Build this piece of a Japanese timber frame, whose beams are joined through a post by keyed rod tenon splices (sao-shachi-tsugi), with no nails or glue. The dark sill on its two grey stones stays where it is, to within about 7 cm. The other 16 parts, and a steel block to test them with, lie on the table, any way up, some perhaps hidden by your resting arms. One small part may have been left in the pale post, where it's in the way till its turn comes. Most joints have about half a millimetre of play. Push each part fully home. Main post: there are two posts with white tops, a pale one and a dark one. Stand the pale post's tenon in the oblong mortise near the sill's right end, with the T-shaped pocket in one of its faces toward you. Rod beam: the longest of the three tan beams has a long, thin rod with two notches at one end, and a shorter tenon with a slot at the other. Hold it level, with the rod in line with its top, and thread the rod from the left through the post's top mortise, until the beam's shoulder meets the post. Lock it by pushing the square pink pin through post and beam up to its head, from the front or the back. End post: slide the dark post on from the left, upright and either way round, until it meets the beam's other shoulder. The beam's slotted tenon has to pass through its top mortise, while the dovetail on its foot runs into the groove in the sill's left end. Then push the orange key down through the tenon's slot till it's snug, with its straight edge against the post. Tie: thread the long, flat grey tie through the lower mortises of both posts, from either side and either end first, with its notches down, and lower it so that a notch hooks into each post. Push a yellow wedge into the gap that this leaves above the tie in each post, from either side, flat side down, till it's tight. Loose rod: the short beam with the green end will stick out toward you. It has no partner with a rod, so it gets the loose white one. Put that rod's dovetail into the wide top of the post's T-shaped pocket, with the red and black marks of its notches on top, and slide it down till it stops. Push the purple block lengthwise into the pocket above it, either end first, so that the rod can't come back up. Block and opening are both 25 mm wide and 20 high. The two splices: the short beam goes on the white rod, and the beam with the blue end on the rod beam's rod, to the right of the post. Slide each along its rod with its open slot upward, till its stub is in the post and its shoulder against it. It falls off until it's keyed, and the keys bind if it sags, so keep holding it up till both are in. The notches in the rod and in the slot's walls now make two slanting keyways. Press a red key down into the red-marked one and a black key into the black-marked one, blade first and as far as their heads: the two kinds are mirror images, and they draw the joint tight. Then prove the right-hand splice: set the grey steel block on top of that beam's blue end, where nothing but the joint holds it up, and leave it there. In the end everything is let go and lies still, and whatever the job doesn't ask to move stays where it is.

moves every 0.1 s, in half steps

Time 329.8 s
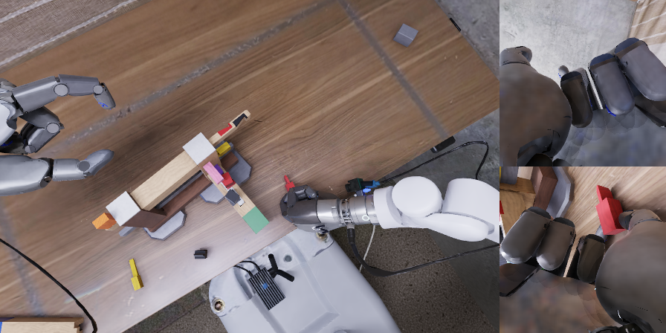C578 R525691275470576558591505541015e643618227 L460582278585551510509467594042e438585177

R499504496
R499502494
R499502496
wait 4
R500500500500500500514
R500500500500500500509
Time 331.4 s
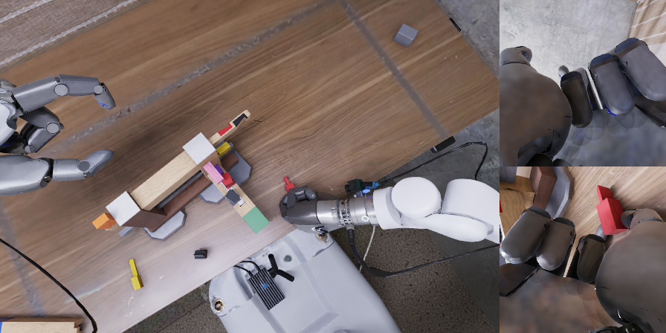C578 R525691274470576557591505541025e643618227 L460582278585551510509467594042e438585177

R500486500500500500519
R499460504500500500509
R502438510
R508414517502502502505
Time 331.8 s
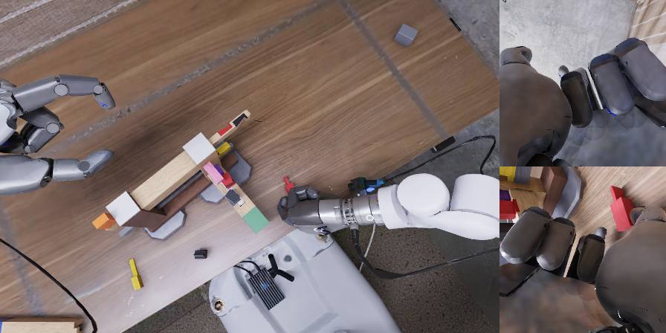C578 R525683274470577556591506541038e643617227 L460582278585551510509467594042e438585177

R514406519502506500505
R514396507500514498511
R509388496497520496509
R477402470495522497505e460532506
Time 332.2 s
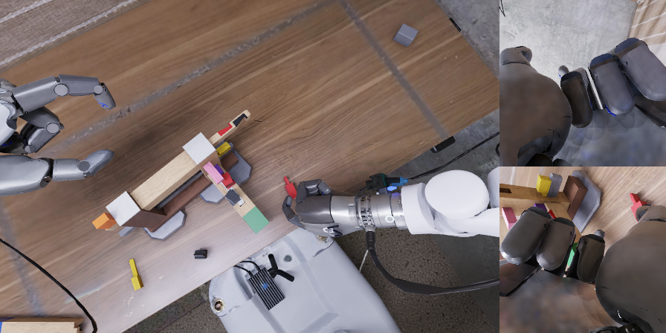C578 R527665272478581555595506530049e642618227 L460582278585551510509467594042e438585177

R451418459496524499500e435542524
R426452440496518499500
R413480428496514499500
R408502421494512499500e411544513
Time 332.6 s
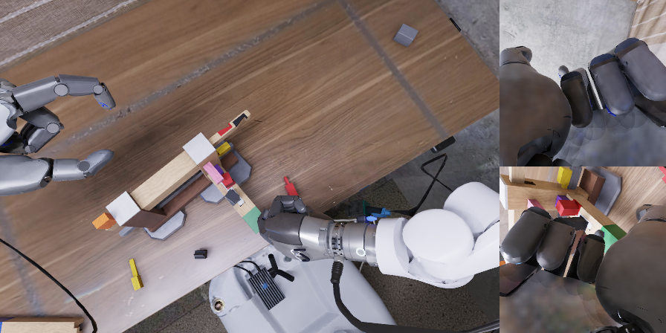C578 R513657262488583555599505514049e626627229 L460582278585551510509467594042e438585177

R405510418494510499500e409540503
R409520419493506497500
R407524415492506500500
R411530425494506499500
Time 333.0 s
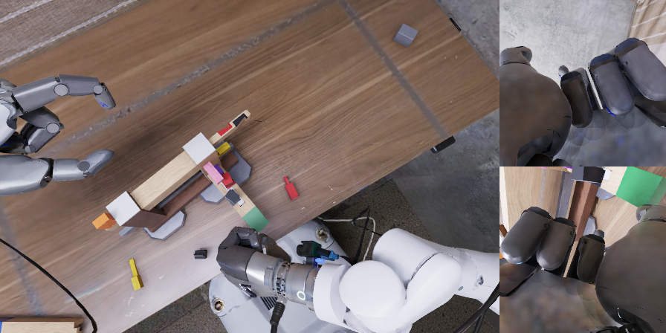C578 R495660248492584553600505506049e608635226 L460582278585551510509467594042e438585177

R412534422493506497500
R415538426495506497500
R415540424495506497500
R434540440
